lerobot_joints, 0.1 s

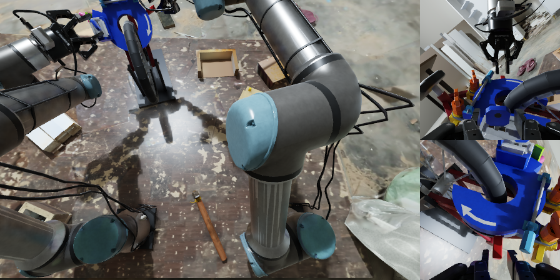R joints 107 -53 54 -126 -63 64, 756 190 371, 35 59 -73, 48 56 68, 28. L joints 103 -69 110 -210 -142 235, 631 374 379, 77 -63 -13, -52 -49 -70, 49. Camera 82 12 780, 36 -3 -93, -1 -100 2
{"right_j1.pos": 106.9, "right_j2.pos": -52.8, "right_j3.pos": 53.7, "right_j4.pos": -125.8, "right_j5.pos": -62.7, "right_j6.pos": 63.5, "right_grip.pos": 32, "left_j1.pos": 103.3, "left_j2.pos": -68.9, "left_j3.pos": 110.3, "left_j4.pos": -209.6, "left_j5.pos": -141.8, "left_j6.pos": 234.7, "left_grip.pos": 56}

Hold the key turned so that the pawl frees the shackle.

{"right_j1.pos": 107.1, "right_j2.pos": -52.2, "right_j3.pos": 53.3, "right_j4.pos": -126.1, "right_j5.pos": -62.9, "right_j6.pos": 63.9, "right_grip.pos": 32, "left_j1.pos": 103.1, "left_j2.pos": -68.8, "left_j3.pos": 110.1, "left_j4.pos": -209.5, "left_j5.pos": -141.7, "left_j6.pos": 234.6, "left_grip.pos": 11}
